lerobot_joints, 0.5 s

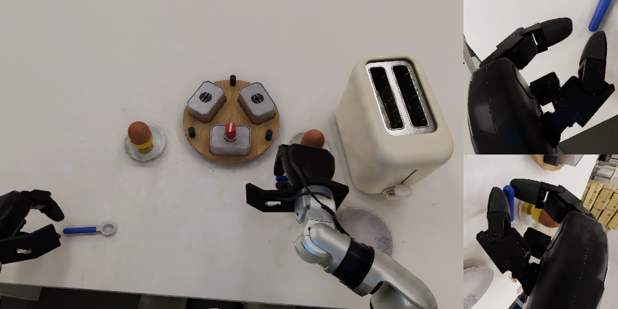R joints -28 -39 53 -20 -31 64 13, 324 -87 44, 11 18 -98, 98 15 14, 10, tips 6 78 128, 5 95 124, -40 44 61. L joints 29 50 24 -2 13 -6 -25, 208 321 42, 5 -42 -90, -99 -11 -1, 21, tips -2 -72 130, -2 -98 132, -41 -42 56. Camera 50 -8 677, 45 3 -89, 6 -100 0
{"right_j1.pos": -27.7, "right_j2.pos": -39.2, "right_j3.pos": 53.5, "right_j4.pos": -20.1, "right_j5.pos": -31.3, "right_j6.pos": 64.1, "right_j7.pos": 12.6, "right_grip.pos": 10, "right_thumb_x.pos": 6.3, "right_thumb_y.pos": 78.0, "right_thumb_z.pos": 127.7, "right_index_x.pos": 4.9, "right_index_y.pos": 95.1, "right_index_z.pos": 124.4, "right_middle_x.pos": -40.2, "right_middle_y.pos": 44.5, "right_middle_z.pos": 60.9, "left_j1.pos": 29.5, "left_j2.pos": 49.9, "left_j3.pos": 23.8, "left_j4.pos": -2.4, "left_j5.pos": 13.4, "left_j6.pos": -5.9, "left_j7.pos": -25.4, "left_grip.pos": 22, "left_thumb_x.pos": -2.1, "left_thumb_y.pos": -71.9, "left_thumb_z.pos": 130.1, "left_index_x.pos": -2.1, "left_index_y.pos": -98.1, "left_index_z.pos": 132.2, "left_middle_x.pos": -40.8, "left_middle_y.pos": -41.8, "left_middle_z.pos": 55.8}

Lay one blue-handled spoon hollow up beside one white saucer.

{"right_j1.pos": -35.0, "right_j2.pos": -39.0, "right_j3.pos": 62.7, "right_j4.pos": -14.0, "right_j5.pos": -36.7, "right_j6.pos": 68.9, "right_j7.pos": 17.2, "right_grip.pos": 0, "right_thumb_x.pos": 6.3, "right_thumb_y.pos": 77.8, "right_thumb_z.pos": 127.8, "right_index_x.pos": 4.8, "right_index_y.pos": 95.3, "right_index_z.pos": 124.5, "right_middle_x.pos": -40.2, "right_middle_y.pos": 44.5, "right_middle_z.pos": 60.8, "left_j1.pos": 29.6, "left_j2.pos": 49.9, "left_j3.pos": 23.9, "left_j4.pos": -2.3, "left_j5.pos": 13.4, "left_j6.pos": -5.9, "left_j7.pos": -25.3, "left_grip.pos": 30, "left_thumb_x.pos": -2.0, "left_thumb_y.pos": -72.3, "left_thumb_z.pos": 129.9, "left_index_x.pos": -2.1, "left_index_y.pos": -97.8, "left_index_z.pos": 132.1, "left_middle_x.pos": -40.8, "left_middle_y.pos": -41.8, "left_middle_z.pos": 55.8}
